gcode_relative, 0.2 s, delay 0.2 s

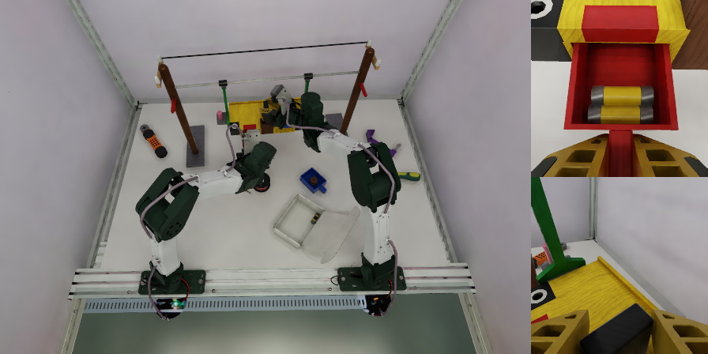R 524 8 209, 56 82 -14, 83 -55 11, 37. L 416 58 108, 85 7 -51, 9 -100 1, 13. Camera -172 10 950, 50 0 -87, -1 -100 -1

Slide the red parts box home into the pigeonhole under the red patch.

T1 G91 G1 X0.3 Y-0.3 Z-0.6 A0.0 B-0.2 C-0.1 S0.3
T2 G91 G1 X4.7 Y-0.5 Z1.9 A0.0 B0.0 C0.0 S0.0
